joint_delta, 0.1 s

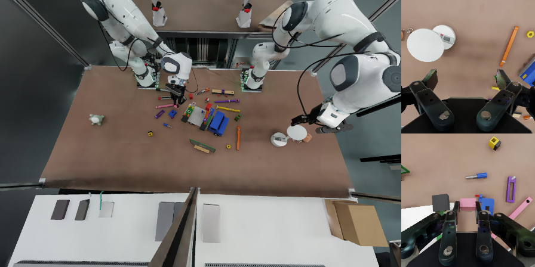R joints 3 3 54 -134 -47 126 121, 365 -169 195, 45 -28 -85, -53 -85 1, 27. L joints 2 11 0 -81 1 90 -6, 607 546 436, -4 3 -100, 12 -99 -4, 84. Camera 877 25 1053, -31 0 -95, -2 100 0

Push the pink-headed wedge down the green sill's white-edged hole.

R568622496591405394552473 L500500500500500500500501
